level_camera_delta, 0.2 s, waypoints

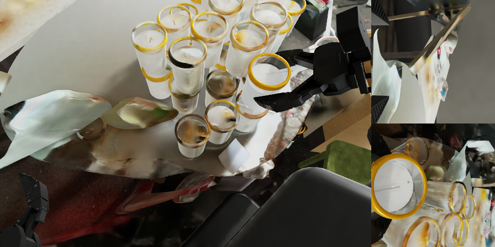R 161 499 307, -75 64 16, 20 0 98, 76. L -368 513 90, -56 27 79, 82 1 57, 108. Camera 686, 0 92 40, 100 0 0

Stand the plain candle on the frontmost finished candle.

R498502498500500500484
